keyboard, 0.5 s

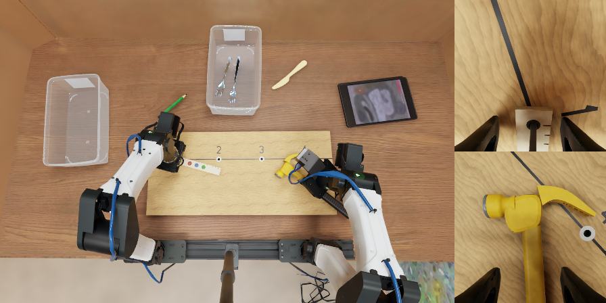R 234 831 91, -30 94 18, 66 7 75, 49. L -195 883 154, 0 100 -2, 27 2 96, 48. Camera 919, -2 98 20, 100 2 0

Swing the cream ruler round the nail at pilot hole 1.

R> f1 s1 L> w1 e1 x28
